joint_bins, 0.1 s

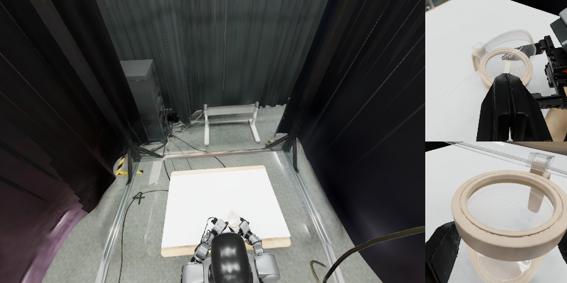R joints 5 -6 2 25 -1 -23 35, 263 -88 84, 76 60 -25, 62 -79 1, 79. L joints 1 16 -31 -31 2 41 -21, 239 -34 166, 56 -73 -40, -79 -61 0, 0. Camera -66 50 1189, 69 -4 -72, -9 -100 -3

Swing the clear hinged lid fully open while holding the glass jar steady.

128 128 128 128 128 128 128 192 130 128 126 142 129 112 131 0
